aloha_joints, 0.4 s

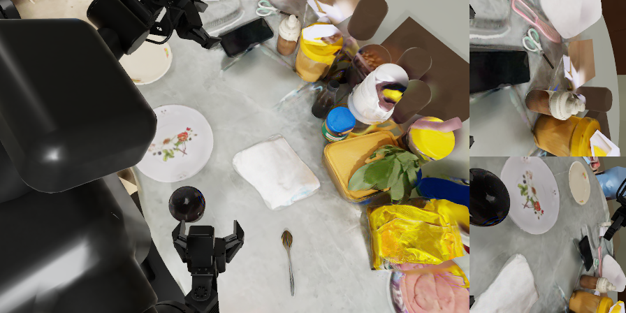R joints 68 -22 4 -147 17 17 34, 148 -92 171, 47 66 -59, 82 -57 2, 107. L joints 12 11 16 -114 -8 46 -36, 455 347 132, 78 -19 -60, -25 -97 -1, 107. Camera 139 -203 978, 16 24 -96, 82 -57 0
[0.201, 0.186, 0.282, -1.997, -0.144, 0.800, -0.626, 1.00, 1.181, -0.382, 0.077, -2.572, 0.296, 0.290, 0.599, 1.00]

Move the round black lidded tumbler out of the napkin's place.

[0.201, 0.186, 0.282, -1.997, -0.144, 0.800, -0.626, 1.00, 1.212, -0.388, 0.135, -2.498, 0.327, 0.199, 0.549, 1.00]
